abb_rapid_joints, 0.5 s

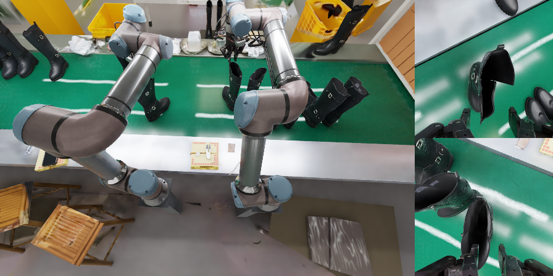R joints 99 -62 52 -82 -95 -14, 671 -93 368, 6 -9 -99, -39 92 -10, 30. L joints 77 -89 87 -92 -78 17, 549 369 367, 12 18 -98, 48 85 22, 55. Camera -190 13 1007, 48 2 -88, 4 -100 1
T_ROB_R: MoveAbsJ [98.8,-62.0,51.6,-81.6,-95.5,-13.5], vmax, fine, tool0;
T_ROB_R: g_MoveTo 29.9;
T_ROB_L: MoveAbsJ [76.5,-88.7,86.9,-92.1,-77.8,17.2], vmax, fine, tool0;
T_ROB_L: g_MoveTo 54.6;

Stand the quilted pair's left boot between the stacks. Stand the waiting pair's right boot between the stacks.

T_ROB_R: MoveAbsJ [98.6,-60.8,57.7,-88.7,-95.6,-9.3], vmax, fine, tool0;
T_ROB_R: g_MoveTo 29.3;
T_ROB_L: MoveAbsJ [77.7,-86.9,92.9,-99.9,-77.8,16.4], vmax, fine, tool0;
T_ROB_L: g_MoveTo 54.8;
